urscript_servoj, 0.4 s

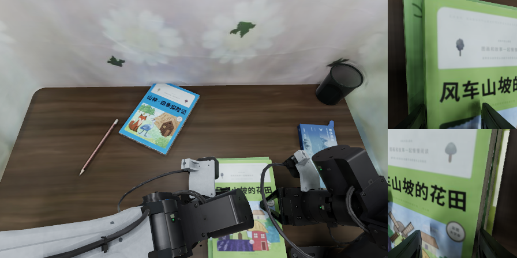R joints 29 43 22 -45 -19 31, 122 -189 60, 17 47 -87, 7 -88 -47, 50. L joints -77 103 57 -14 -15 -76, 138 -69 48, 37 -41 -83, -2 -90 44, 48. Camera 56 -3 565, 45 -2 -89, -2 -100 1
servoj([0.5074, 0.7564, 0.3799, -0.7889, -0.3371, 0.5430]) # right
rq_move(126) # right
servoj([-1.3364, 1.7912, 0.9931, -0.2436, -0.2676, -1.3300]) # left
rq_move(131) # left

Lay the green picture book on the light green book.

servoj([0.5262, 0.7310, 0.3616, -0.7470, -0.4027, 0.5457]) # right
rq_move(90) # right
servoj([-1.3546, 1.7829, 0.9870, -0.2049, -0.2239, -1.3498]) # left
rq_move(95) # left
